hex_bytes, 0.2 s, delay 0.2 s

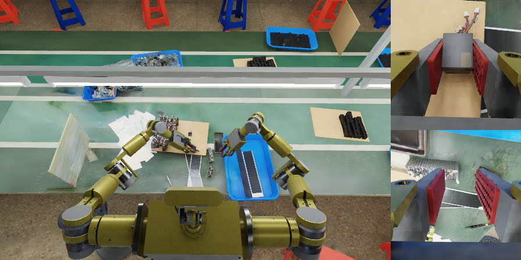R 160 1246 644, -41 91 -7, 16 0 -99, 30. L -16 1335 716, 64 77 -1, -2 0 -100, 24. Camera 1369, 0 84 54, 100 0 0

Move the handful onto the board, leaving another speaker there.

800800800800800800A497EB7767A491C7FF6A5C62
